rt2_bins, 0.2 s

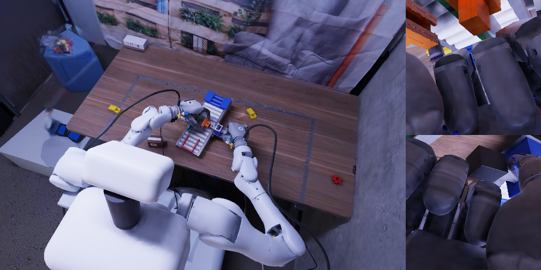R 514 -103 92, 20 42 -89, -97 21 -13, 12, tips -45 -153 235, -44 -174 237, -19 -136 143, 4 -133 146, 21 -137 140. L 532 10 95, 9 -23 -97, 98 -15 12, 45, tips -85 139 217, -86 197 218, -35 142 113, -14 142 110, 7 145 107. Camera -170 -242 1221, 48 18 -86, 34 -94 0

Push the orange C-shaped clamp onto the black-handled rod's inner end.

0 128 128 128 128 128 128 255 128 128 128 128 128 128 128 128 128 128 128 128 128 128 128 127 126 128 132 127 130 255 128 128 128 128 128 128 128 128 128 128 128 128 128 128 128
